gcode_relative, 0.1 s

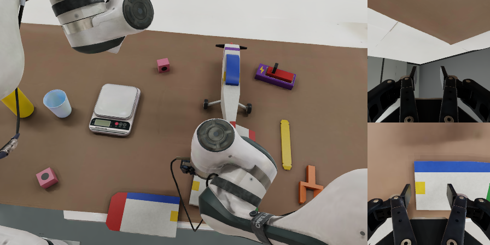R 261 -43 75, 10 -1 -99, -10 -99 0, 60. L 637 317 309, 60 55 -58, -68 74 1, 41. Camera -4 8 856, 49 3 -87, 9 -100 2

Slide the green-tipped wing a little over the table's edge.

T1 G91 G1 X9.5 Y-14.2 Z-4.6 A0.0 B0.0 C0.0 S59.6
T2 G91 G1 X0.0 Y0.0 Z0.0 A0.0 B0.0 C0.0 S39.9
